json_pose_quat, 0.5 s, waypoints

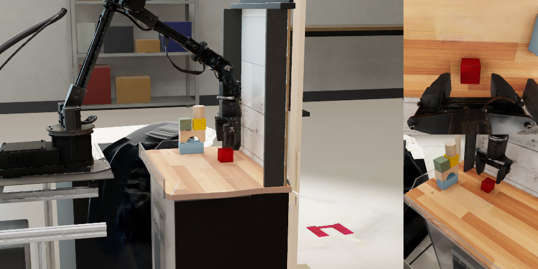R 355 32 56, 2 1 -100, -1 100 1, 55. Camera -47 -1340 357, 24 95 -20, 97 -24 -1
{"arm": {"position": [0.355, 0.032, 0.056], "rotation": [0.008, -0.005, 1.000, 0.003], "gripper": 0.055}}

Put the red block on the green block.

{"arm": {"position": [0.356, 0.032, 0.021], "rotation": [0.005, -0.007, 1.000, 0.002], "gripper": 0.056}}
